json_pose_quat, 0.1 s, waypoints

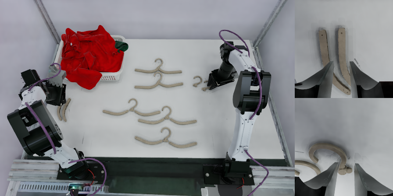R 433 -286 22, -2 1 -100, -96 -29 1, 24. L 317 445 62, 55 -14 -82, -25 -97 0, 25. Camera -156 15 947, 48 2 -87, 3 -100 -1
{"right": {"position": [0.433, -0.286, 0.022], "rotation": [0.001, 0.804, -0.595, -0.010], "gripper": 0.024}, "left": {"position": [0.317, 0.445, 0.062], "rotation": [0.038, 0.946, -0.122, 0.297], "gripper": 0.025}}

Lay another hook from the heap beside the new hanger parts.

{"right": {"position": [0.434, -0.285, 0.014], "rotation": [0.002, 0.802, -0.598, -0.009]}, "left": {"rotation": [0.038, 0.946, -0.122, 0.299], "gripper": 0.024}}
